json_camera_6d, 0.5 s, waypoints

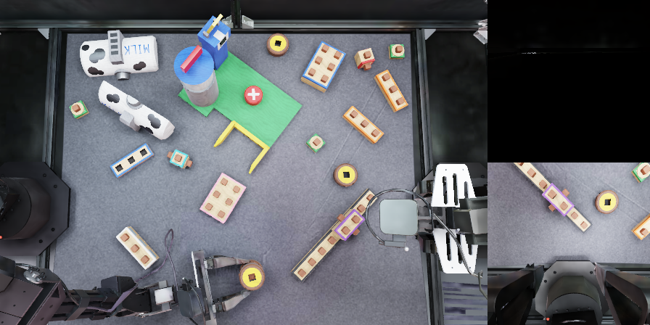R 296 90 625, -4 12 99, 0 -99 12, 53. L 9 239 783, 97 -18 16, -19 -97 11, 53. Camera 844, 0 -12 -99
{"right": {"position": [0.296, 0.090, 0.625], "rotation": [-0.999, -0.004, -0.041, -0.001, -0.992, 0.125], "gripper": 0.053}, "left": {"position": [0.009, 0.239, 0.783], "rotation": [-0.132, 0.138, 0.982, -0.194, -0.975, 0.111], "gripper": 0.053}}

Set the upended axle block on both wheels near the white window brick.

{"right": {"position": [0.295, 0.090, 0.634], "rotation": [-1.000, 0.000, 0.000, 0.000, -0.993, 0.116], "gripper": 0.054}, "left": {"position": [0.010, 0.238, 0.774], "rotation": [-0.114, 0.144, 0.983, -0.194, -0.974, 0.120], "gripper": 0.000}}
